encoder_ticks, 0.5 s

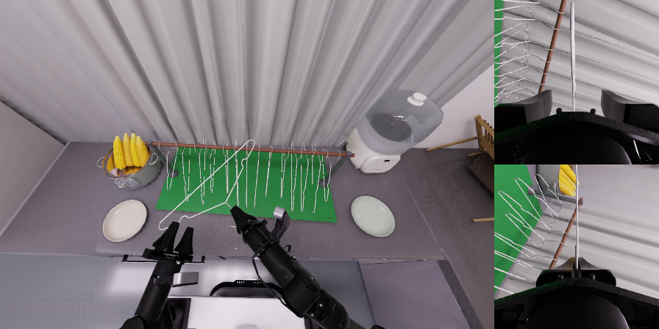R joints 55 81 -97 -27 37 103, 287 22 404, 76 61 -22, 2 31 95, 2. L joints -59 48 -50 85 45 -10, 251 179 358, 97 -23 7, 1 34 94, 60. Camera 150 -9 865, 53 0 -85, 0 -100 0
2679,2966,950,1737,2464,3225,2,1375,2591,1475,3013,2564,1932,60

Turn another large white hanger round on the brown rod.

2690,2967,952,1701,2466,2907,0,1315,2583,1484,3027,2625,1937,60
